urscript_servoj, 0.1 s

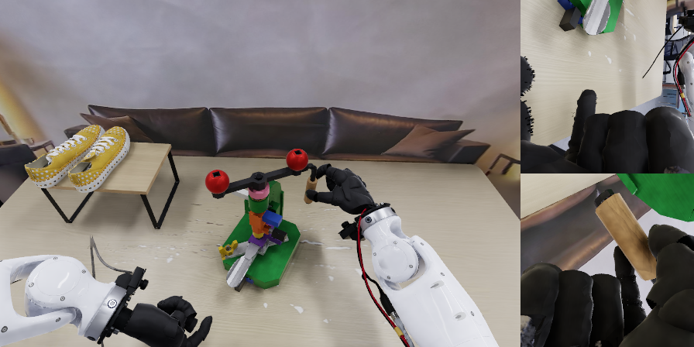R joints -82 -67 75 -83 -27 -18 -7, 545 -127 205, 23 96 -17, -97 24 0, 21, tips -40 -132 195, -20 -155 192, -42 -128 96, -29 -131 86, -8 -124 83. L joints 31 -20 14 -109 138 10 45, 302 122 106, 58 -28 -76, -44 -90 0, 52, tips -31 119 204, -19 179 192, -28 134 93, -16 135 89, 2 128 78. Camera 83 -17 686, 72 1 -69, 1 -100 -1
servoj([-1.4320, -1.1632, 1.3012, -1.4400, -0.4729, -0.3182, -0.1179]) # right
rq_move(198) # right
set_thumb([-0.040, -0.132, 0.195]) # right
set_index([-0.020, -0.155, 0.192]) # right
set_middle([-0.042, -0.128, 0.096]) # right
set_ring([-0.029, -0.131, 0.086]) # right
set_little([-0.008, -0.124, 0.083]) # right
servoj([0.5340, -0.3420, 0.2398, -1.9077, 2.4004, 0.1740, 0.7788]) # left
rq_move(119) # left
set_thumb([-0.031, 0.119, 0.204]) # left
set_index([-0.019, 0.179, 0.192]) # left
set_middle([-0.028, 0.134, 0.093]) # left
set_ring([-0.016, 0.135, 0.089]) # left
set_little([0.002, 0.128, 0.078]) # left

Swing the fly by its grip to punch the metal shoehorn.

servoj([-1.4273, -1.1658, 1.2977, -1.4332, -0.4746, -0.3167, -0.1164]) # right
rq_move(255) # right
set_thumb([-0.040, -0.132, 0.194]) # right
set_index([-0.020, -0.155, 0.193]) # right
rq_move(110) # left
set_thumb([-0.030, 0.119, 0.204]) # left
set_index([-0.018, 0.179, 0.192]) # left
